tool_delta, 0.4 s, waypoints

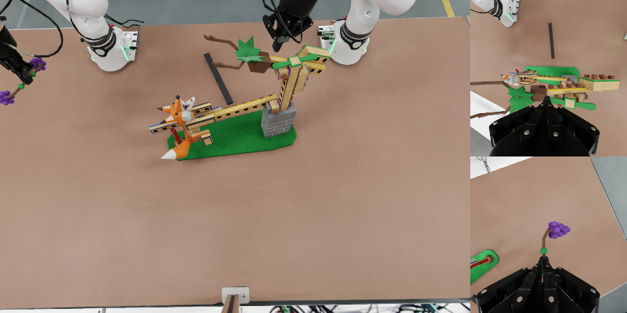R -623 677 494, -13 99 -11, -92 -8 39, 7. L 95 570 508, -24 97 -7, 93 25 26, 1. Camera 1046, -2 94 34, 100 2 0

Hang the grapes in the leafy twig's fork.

R457357393533495494493 L500500500500500500499
